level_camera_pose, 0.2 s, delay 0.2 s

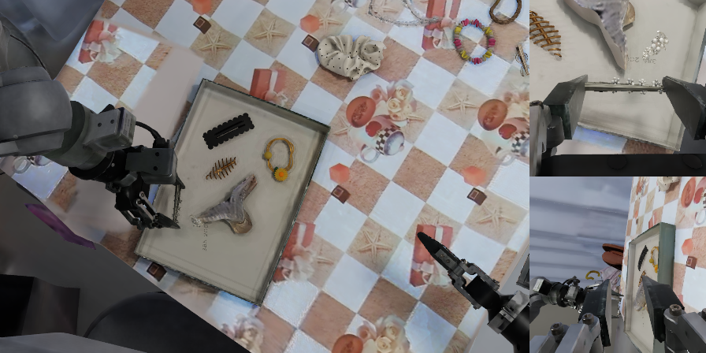R 213 954 101, -69 18 70, 32 95 7, 29. L -127 1036 159, 49 84 -23, -6 -23 -97, 62. Camera 1107, 0 98 19, 100 0 0
R553738275431518570532595507029 L468759290549584477494477403062

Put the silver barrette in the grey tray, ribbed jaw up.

R553739275431518570531595507029 L466762287538591485484490402051
